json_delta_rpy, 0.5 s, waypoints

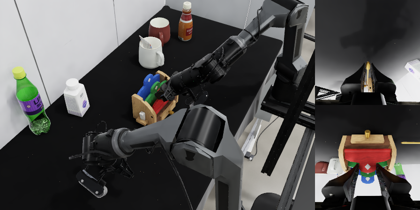R 329 -11 99, 67 -5 -74, 8 100 0, 44. L 337 257 43, 16 -41 -90, 97 -10 22, 11. Camera -2 635 787, 33 -61 -72, -88 -48 0

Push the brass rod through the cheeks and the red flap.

{"right": {"grip": 0.00}, "left": {"position": {"x": 3.3, "y": -10.0, "z": 14.7}, "rotation": {"roll": -0.2, "pitch": -2.8, "yaw": 1.0}, "grip": 0.00}}
